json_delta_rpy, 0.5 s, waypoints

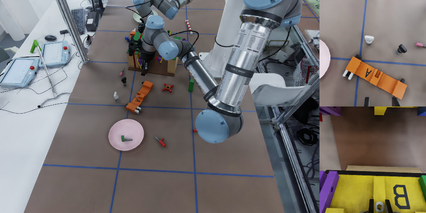R 399 -24 185, -48 8 -87, -17 -99 0, 21. L 502 327 253, 24 -4 -97, 7 -100 6, 39. Camera 377 1112 1026, 3 -58 -82, -100 -4 0

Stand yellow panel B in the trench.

{"right": {"position": {"x": -4.4, "y": -0.7, "z": -35.5}, "rotation": {"roll": -0.1, "pitch": 0.2, "yaw": 0.0}, "grip": 0.00}, "left": {"position": {"x": 0.0, "y": -0.1, "z": 0.0}, "rotation": {"roll": 0.1, "pitch": -0.1, "yaw": -0.1}}}
